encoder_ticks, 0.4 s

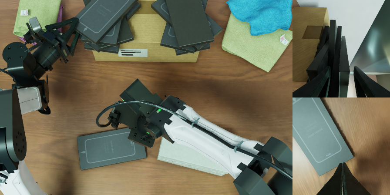R joints 47 101 65 -36 -8 -24, 245 37 76, 11 31 -94, 94 -33 0, 0. L joints 8 116 52 64 46 -91, 501 209 184, 80 -60 -1, 1 0 100, 39. Camera 32 11 904, 35 0 -94, 0 -100 0
2577,3199,2787,1639,1956,1780,0,2138,3370,2636,2773,2568,1018,39

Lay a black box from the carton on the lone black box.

2577,3199,2787,1639,1956,1780,0,2133,3366,2635,2777,2568,1019,0
